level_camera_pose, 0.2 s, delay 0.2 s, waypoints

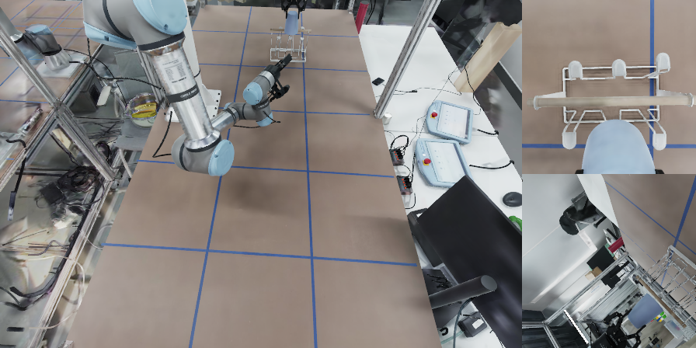R 108 727 1137, 46 8 89, -60 76 24, 88. L 179 741 1585, 0 100 0, 100 0 -6, 62. Camera 1018, 0 82 57, 100 0 0
R527682534546508589440576524088 L545685646500600500600500494062

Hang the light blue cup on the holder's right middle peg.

R527682534546508588440576524088 L545698646499600500600501495022
